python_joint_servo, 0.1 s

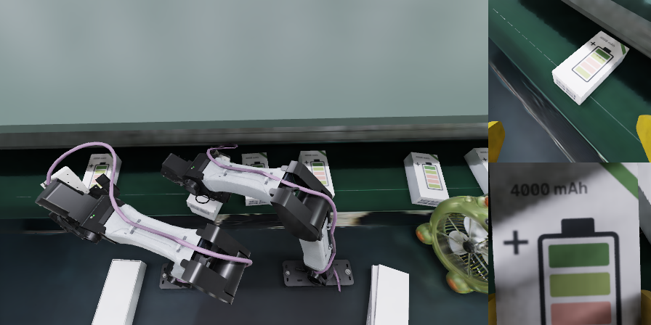R joints 62 108 84 -54 27 84, 253 131 118, 49 -6 -87, -39 -91 -16, 90. L joints 67 57 48 -29 16 11, 162 449 225, 55 59 -59, 74 -67 2, 94. Camera -138 28 849, 54 0 -84, -2 -100 -1
right.servo_j([1.074, 1.882, 1.466, -0.950, 0.474, 1.472])
right.gripper.move(0.090)
left.servo_j([1.174, 0.995, 0.837, -0.506, 0.282, 0.194])
left.gripper.move(0.094)

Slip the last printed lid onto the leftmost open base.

right.servo_j([1.066, 1.915, 1.482, -0.931, 0.473, 1.463])
right.gripper.move(0.050)
